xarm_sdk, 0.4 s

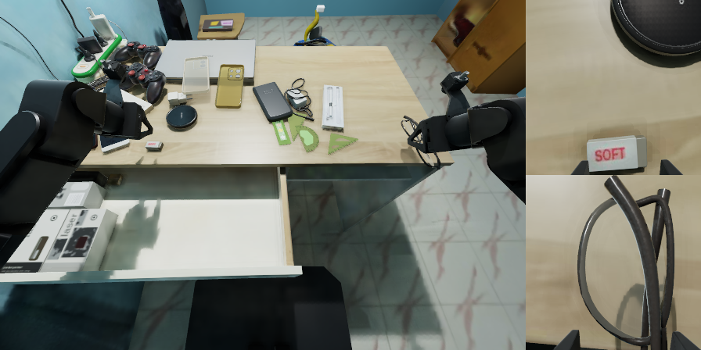R 517 -336 74, 50 0 -86, 11 -99 7, 39. L 545 311 71, 48 -7 -87, -10 -99 2, 31. Base. Camera 220 26 423, 50 0 -87, 1 -100 0
right.set_servo_cartesian([516.6, -335.8, 73.7, 175.7, -29.9, 8.3])
right.set_gripper_position(335)
left.set_servo_cartesian([544.8, 311.2, 70.7, 178.7, -29.2, -5.2])
left.set_gripper_position(265)
base.move(0.0, 0.0, 0.0)

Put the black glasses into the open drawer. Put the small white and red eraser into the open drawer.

right.set_gripper_position(177)
left.set_servo_cartesian([540.8, 313.9, 49.6, 179.4, -31.4, -2.1])
left.set_gripper_position(524)
